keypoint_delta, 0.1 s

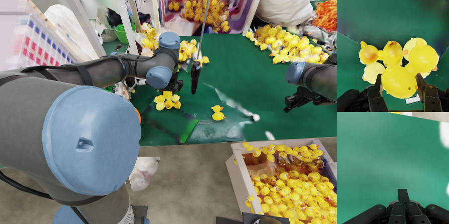R 521 708 404, -19 97 -14, -97 -21 -13, 0. L -45 669 498, -8 100 1, -100 -9 4, 48. Camera 760, -5 86 50, 100 6 0

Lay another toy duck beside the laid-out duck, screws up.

R500500500 L535489469553506509470497496
